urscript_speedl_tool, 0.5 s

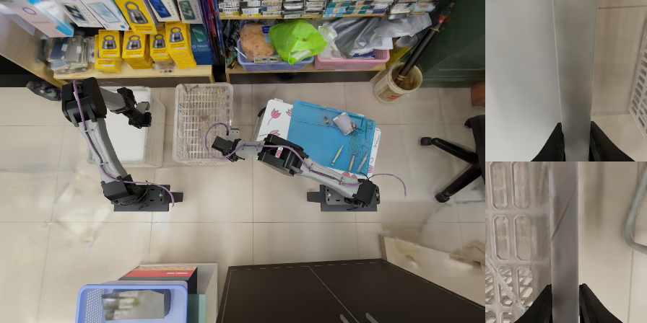R -69 1064 243, -14 94 32, 99 14 1, 17. L -511 1060 365, 1 100 -2, 100 -1 0, 15. Camera 1296, -1 99 16, 100 1 0

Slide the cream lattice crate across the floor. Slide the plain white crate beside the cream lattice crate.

speedl(in_tool([-0.026, 0.049, -0.015, 0.03, -0.03, -0.10]), a=5) # right
rq_move(255) # right
speedl(in_tool([-0.092, -0.094, 0.001, -0.01, 0.02, -0.09]), a=5) # left
rq_move(255) # left
